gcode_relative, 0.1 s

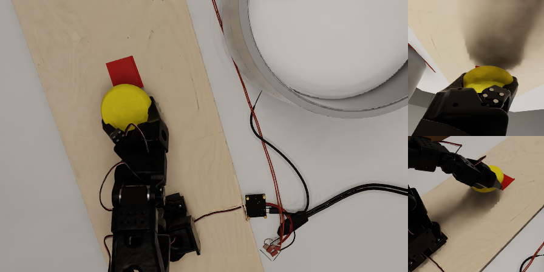R 200 -45 35, 61 -15 -78, -2 98 -21, 66. Camera 252 -160 680, -18 6 -98, -28 -96 -1

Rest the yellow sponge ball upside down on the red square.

G91 G1 X9.7 Y-2.2 Z-2.2 A3.1 B0.8 C-3.7 S54.6
